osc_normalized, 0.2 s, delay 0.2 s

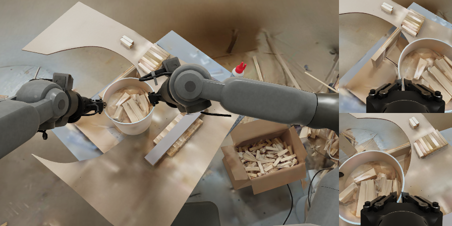R 530 51 249, 40 32 -86, 42 -90 -14, 12. L 514 212 252, 46 -23 -85, -23 -96 14, 8. Camera 116 24 961, 45 -3 -89, -6 -100 0

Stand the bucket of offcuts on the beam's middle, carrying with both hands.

[-0.024, -0.071, -0.004, 0.000, 0.000, 0.000, 1.00, -0.025, -0.075, -0.003, 0.000, 0.000, 0.000, 1.00]
